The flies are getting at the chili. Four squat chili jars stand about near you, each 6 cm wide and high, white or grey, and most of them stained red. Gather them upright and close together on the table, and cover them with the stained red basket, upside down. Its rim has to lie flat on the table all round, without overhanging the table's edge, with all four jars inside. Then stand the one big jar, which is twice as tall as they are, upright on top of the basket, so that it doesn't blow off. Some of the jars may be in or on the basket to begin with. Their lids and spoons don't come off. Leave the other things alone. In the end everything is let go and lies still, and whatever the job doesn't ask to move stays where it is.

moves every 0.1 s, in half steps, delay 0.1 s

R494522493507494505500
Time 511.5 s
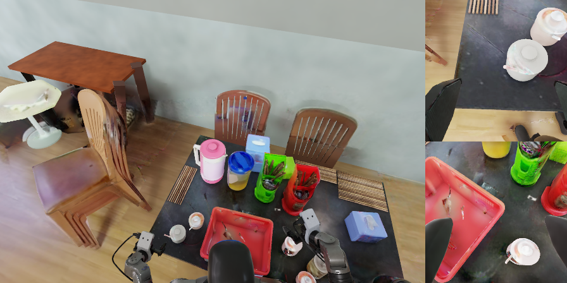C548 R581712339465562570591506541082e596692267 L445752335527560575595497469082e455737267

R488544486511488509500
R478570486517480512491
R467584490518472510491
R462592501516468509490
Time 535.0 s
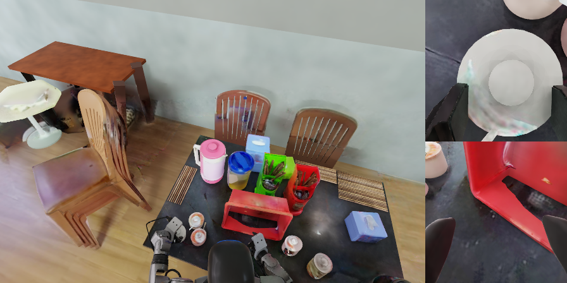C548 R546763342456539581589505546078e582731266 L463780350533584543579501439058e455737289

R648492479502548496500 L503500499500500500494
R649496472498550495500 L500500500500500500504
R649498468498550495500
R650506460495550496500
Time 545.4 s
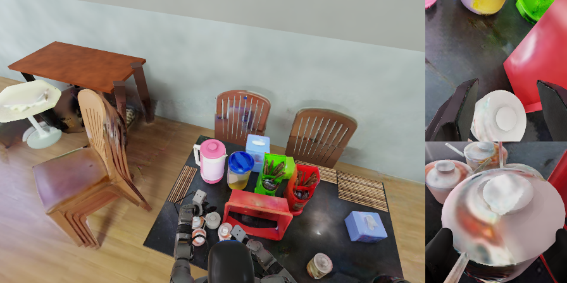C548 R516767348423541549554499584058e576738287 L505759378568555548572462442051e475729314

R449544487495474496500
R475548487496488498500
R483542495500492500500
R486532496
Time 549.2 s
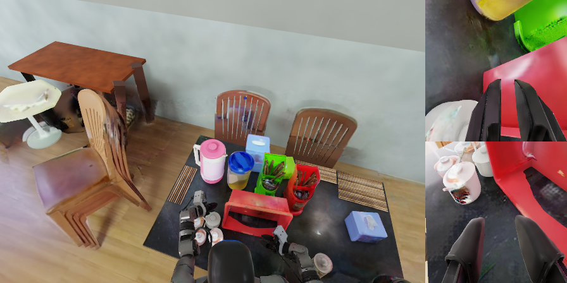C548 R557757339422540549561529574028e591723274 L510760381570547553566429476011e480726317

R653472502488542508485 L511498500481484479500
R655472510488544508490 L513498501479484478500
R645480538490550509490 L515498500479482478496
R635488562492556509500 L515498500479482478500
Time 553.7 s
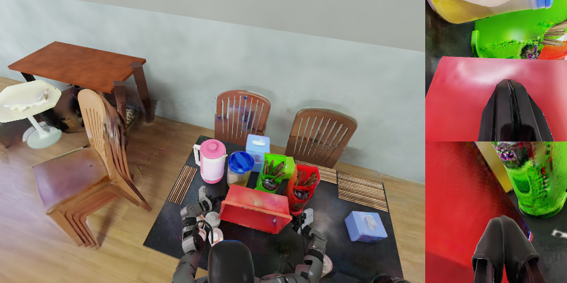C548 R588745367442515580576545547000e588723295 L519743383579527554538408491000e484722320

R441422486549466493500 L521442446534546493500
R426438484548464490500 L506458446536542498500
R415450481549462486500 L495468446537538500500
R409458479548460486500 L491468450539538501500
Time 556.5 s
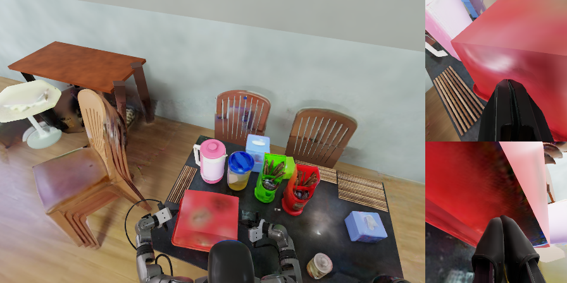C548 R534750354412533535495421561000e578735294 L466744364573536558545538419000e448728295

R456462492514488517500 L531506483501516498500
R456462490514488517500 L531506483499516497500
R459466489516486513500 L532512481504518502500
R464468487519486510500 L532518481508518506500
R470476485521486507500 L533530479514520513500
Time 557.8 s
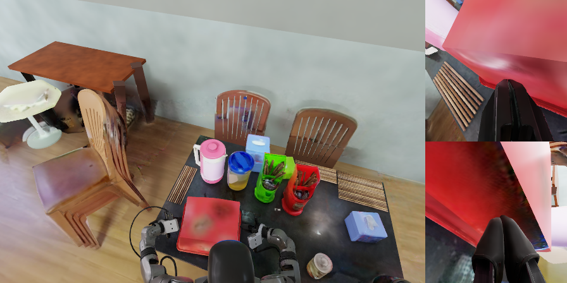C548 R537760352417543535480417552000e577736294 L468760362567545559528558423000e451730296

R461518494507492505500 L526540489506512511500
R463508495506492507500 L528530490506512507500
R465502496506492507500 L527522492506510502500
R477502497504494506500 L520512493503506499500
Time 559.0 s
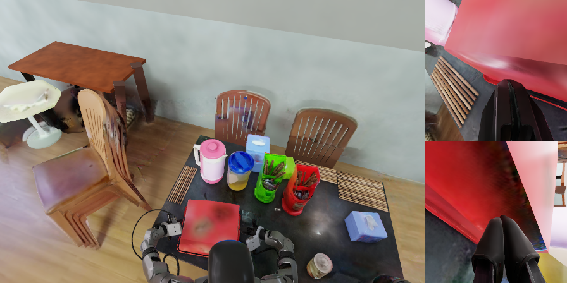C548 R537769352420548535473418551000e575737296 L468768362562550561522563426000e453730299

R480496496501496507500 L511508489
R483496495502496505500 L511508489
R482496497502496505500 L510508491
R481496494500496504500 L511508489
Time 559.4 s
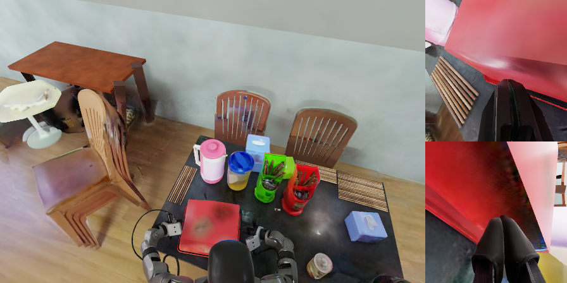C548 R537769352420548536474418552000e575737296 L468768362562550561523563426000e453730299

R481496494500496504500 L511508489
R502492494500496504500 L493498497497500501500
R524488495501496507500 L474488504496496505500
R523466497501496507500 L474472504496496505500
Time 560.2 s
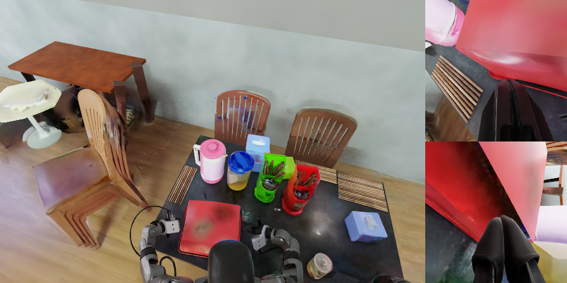C548 R542760351419548534474419552000e579734293 L466762362561554558519560423000e450730296

R557440494481540524506 L469446511479474478509
R574462490476550527510 L465466507471466472540
R583468490474552526507 L460470507469466471536
R591478487475552524518 L464472504475470476540
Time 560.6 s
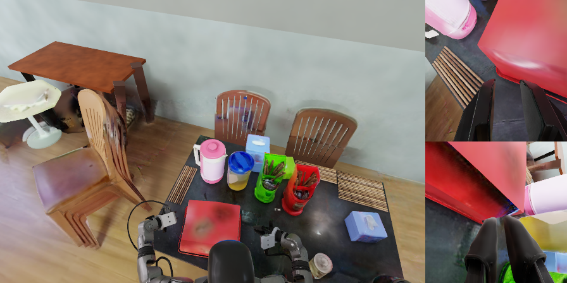C548 R552753348423544546497425566010e584732283 L463753363560555558536546419030e448728294

R595482482475552524513 L471478503481476483540
R597486476473552521520 L478482501491484490530
R599486473472552519514 L480488502495490496514
R600488469472552519519 L481490503501494498500
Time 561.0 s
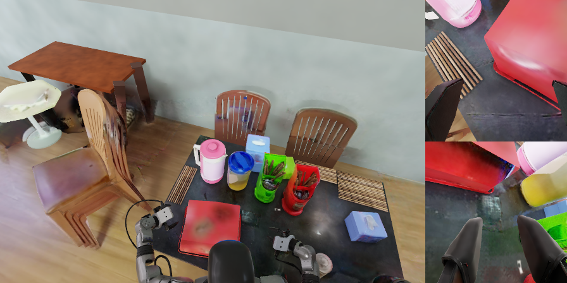C548 R568752343434544561528440575035e587728272 L460751363560556557548533418080e447727294

R602490465472552519513 L483490504502494501500
R602492461472552519519 L484492502502494501500
R603492457471552518513 L484490502502494501500
R601492452471554516519 L487494501
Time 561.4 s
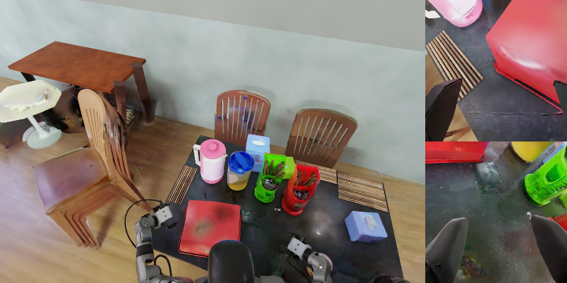C548 R585751336449550570556458571059e588723263 L460750363559556558548532419081e447727295

R603492448471554516513 L491498501
R599494442471554516513 L496500500
R598494439471554516507
R597496435470556515500
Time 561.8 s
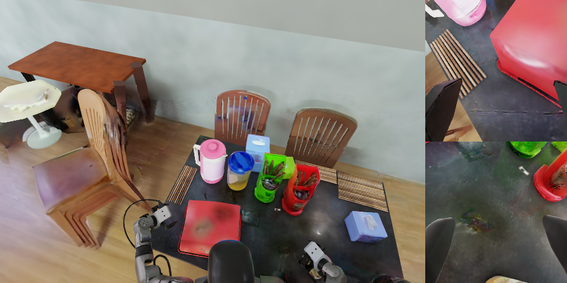C548 R601751327465558573579477556079e588718258 L458750363558556559550533420081e447727294

R596496432470556513500
R592500428470556513500
R588504427470556513500
R572504439474546511500e510466498
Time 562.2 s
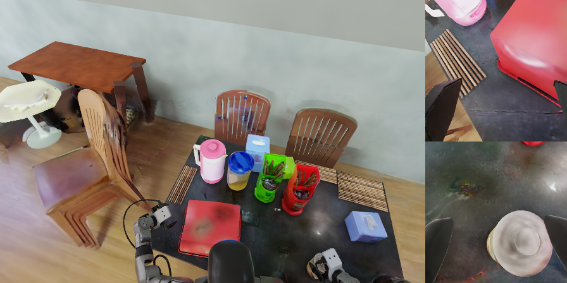C548 R615752317482569570595493531080e589712255 L458750363558556559550533420081e447727294

R557502448479536508500e508470501
R536500467488522503500
R521498481496514500500
R514496488499508497500
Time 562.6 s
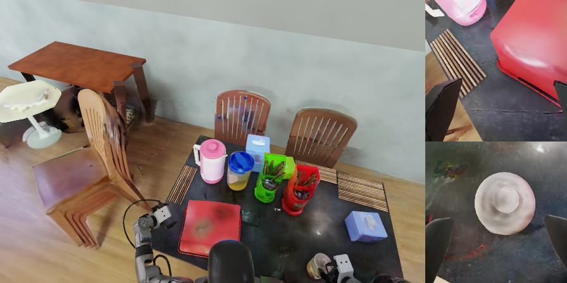C548 R622753310489575565599501515080e590709255 L458750363558556559550533420081e447727294

R513496490499506497500
R511496489
R512496488
R508496491
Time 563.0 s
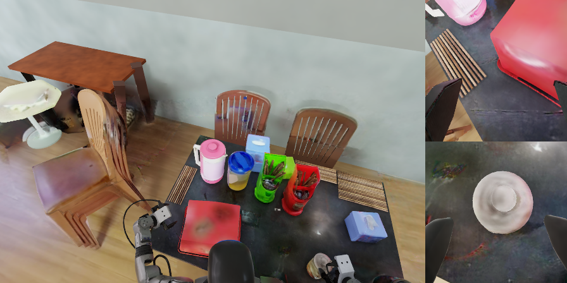C548 R623753310490575565599501513080e590708255 L458750363558556559550533420081e447727294

R505498493
R503500497
hold
hold
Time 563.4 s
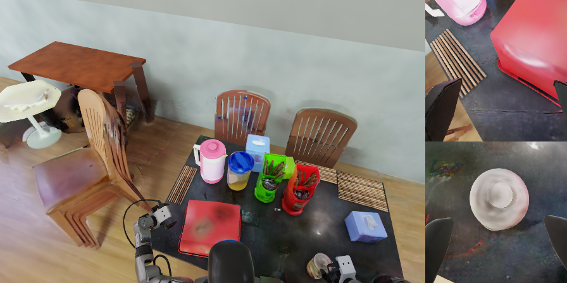C548 R624752309492576565599501512080e590708255 L458750363558556559550533420081e447727294

hold
hold
R503520514
R506538531
R505556535
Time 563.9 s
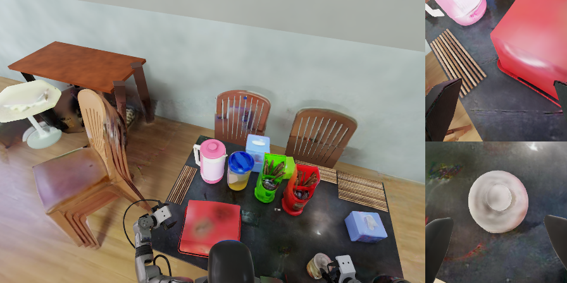C548 R624754311491574566599501512080e591709256 L458750363558556559550533420081e447727294

R501564529494498498500
R497566527494498499493
R496564524494498499493
R496546514494498498488
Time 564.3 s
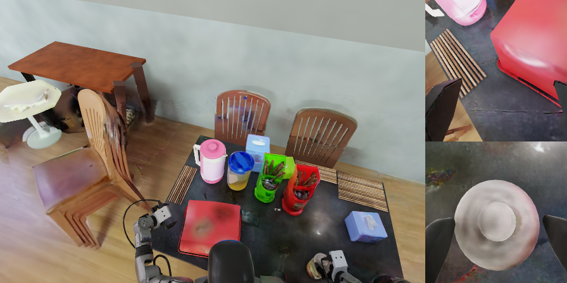C548 R624764318491574566599502512076e592715263 L458750363558556559550533420081e447727294

R499524502494498498486
R497510497496498498486
R498506499498498499486
R499502502498498499486
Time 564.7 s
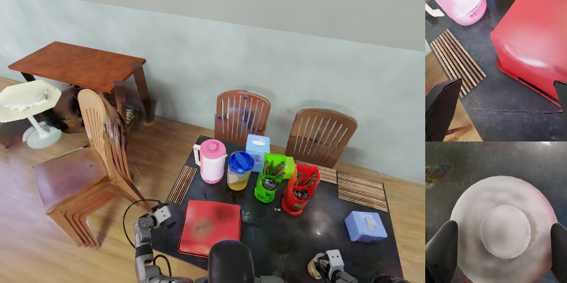C548 R624768319491575565599501512058e592717265 L458750363558556559550533420081e447727294

R497502501498498499486
R497502501498498499493
R498502499498500499493
R500462500498500499493
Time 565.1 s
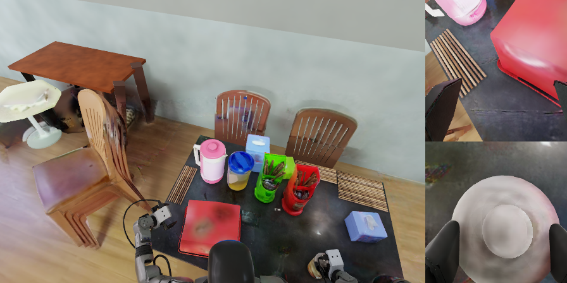C548 R624768319491576565599501512057e592717265 L458750363558556559550533420081e447727294

R500422500
R499428506
R495448526513496501490
R495476522510498502490
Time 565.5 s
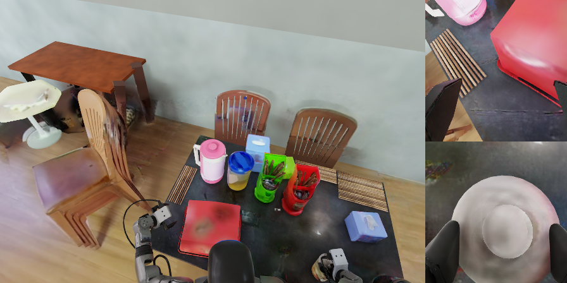C548 R625761317493578562599500511057e593712262 L458750363558556559550533420081e447727294

R502484512506500501490
R502486512
R502486512507498499490
R501488509
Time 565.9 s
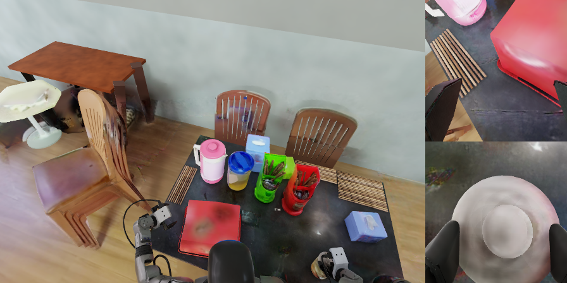C548 R624759318492577563599501511057e593712262 L458750363558556559550533420081e447727294

R499492506
R498496504
hold
hold
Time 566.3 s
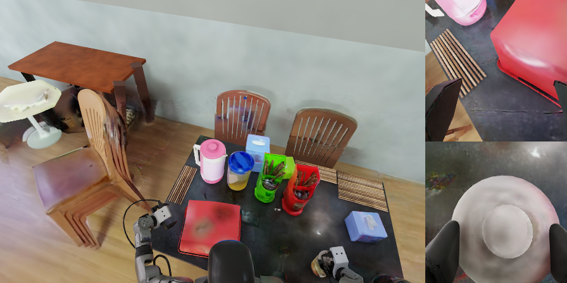C548 R624758319492576565599500512057e593712263 L458750363558556559550533420081e447727294

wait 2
R477498523497490501490
R454496546499480502490
R423496569498468504490
R408496578498464504490
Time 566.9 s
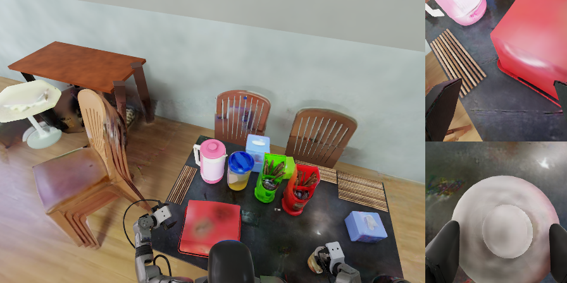C548 R619757324487576564598501520057e594712265 L458750363558556559550533420081e447727294

R398494580497462503490
R397494578497462503490
R392490569495462502490
R390488564496464500490
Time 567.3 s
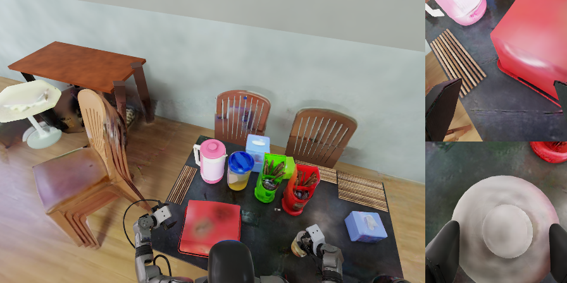C548 R602754339471575559591502542057e596711273 L458750363558556559550533420081e447727294

R386484553496464500490
R386480549497464501490
R382476541497464501490
R381472538497466501490
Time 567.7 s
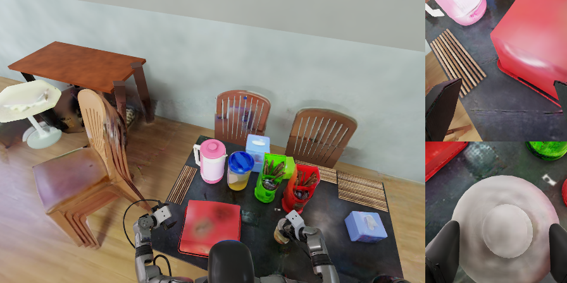C548 R582749351458575551578502562057e596710284 L458750363558556559550533420081e447727294

R381470530497466501490
R381470523498466499490
R380472516496466498490
R377470513496466498490
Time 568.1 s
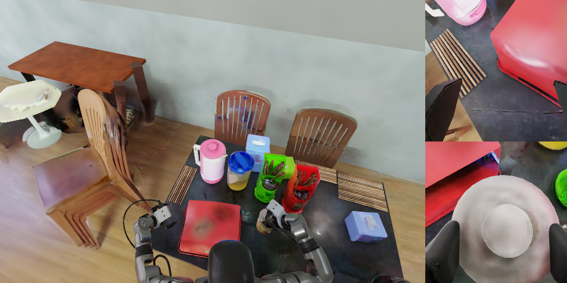C548 R560742357447574542563502578057e593709297 L458750363558556559550533420081e447727294

R381470510497468497490
R381472508499468497490
R380474505500468496490
R378472505502470496490
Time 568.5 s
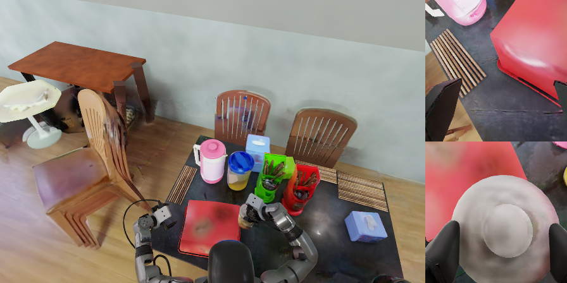C548 R537735359438573529545503589057e585709312 L458750363558556559550533420081e447727294

R379476503502472494490
R377480502503472493490
R378492500504470491490
R378504500504468491490
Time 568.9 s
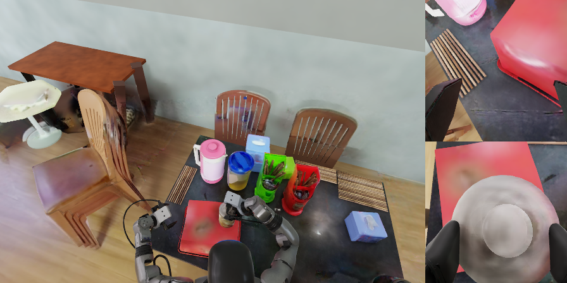C548 R515731358434574516527504596057e571708323 L458750363558556559550533420081e447727294

R414520502503478493490
R447528506507486494490
R479532508509494495490
R484530506510496498490
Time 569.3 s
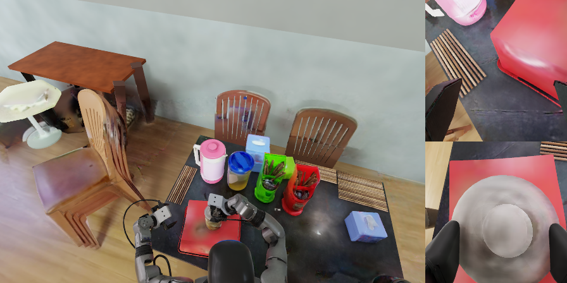C548 R502737356435576506515506599057e561708327 L458750363558556559550533420081e447727294

R488522508509496499490
R486512507509496499490
R487502505509496499490
R490500502506498496490
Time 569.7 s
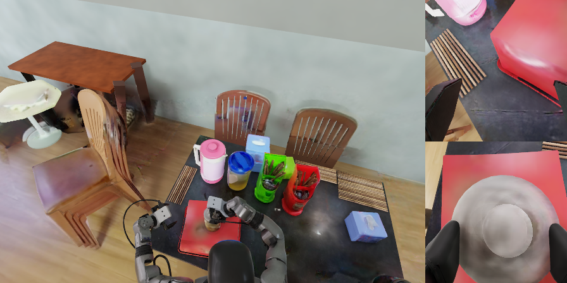C548 R501741357435575506514504599057e560711327 L458750363558556559550533420081e447727294

R493500501504498495490
R493500501504498495490
R493500501504498495490
R493500501504498495490
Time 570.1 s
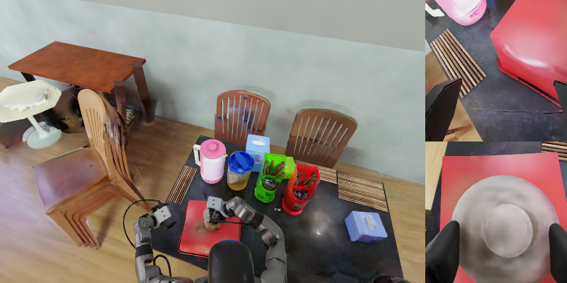C548 R500742357435575507514503599057e560711327 L458750363558556559550533420081e447727294

R496500500
hold
hold
hold
